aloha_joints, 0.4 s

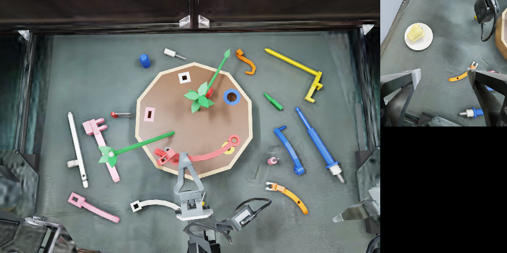R joints 15 -46 46 4 59 -8, -76 -245 217, -19 48 -86, 93 38 0, 62. L joints -17 46 -9 76 109 -39, 65 22 155, 100 9 1, -1 1 100, 10. Camera 2 5 718, 22 1 -98, -1 -100 -1
[-0.304, 0.798, -0.165, 1.325, 1.899, -0.678, 0.15, 0.256, -0.811, 0.800, 0.076, 1.023, -0.134, 0.98]

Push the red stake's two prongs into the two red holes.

[-0.305, 0.801, -0.165, 1.330, 1.901, -0.681, 0.35, 0.256, -0.811, 0.800, 0.076, 1.023, -0.134, 1.00]
